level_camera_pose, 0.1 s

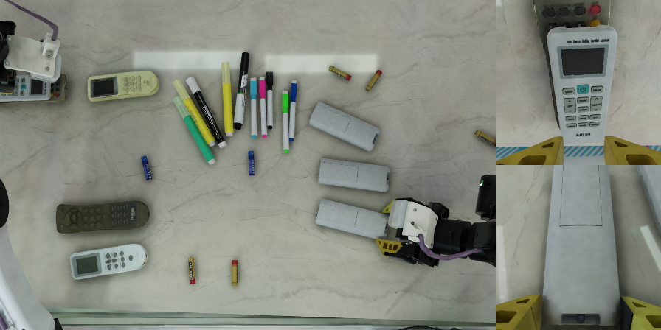R 225 832 56, -74 65 19, 26 2 97, 44. L -410 750 304, -20 98 -2, 1 -2 -100, 23. Camera 847, -1 98 20, 100 1 0
R556708264426565519526502597044 L397687326480598498501498400023

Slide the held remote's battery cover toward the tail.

R556706265427565520526500597034 L397687326480598499501499400023
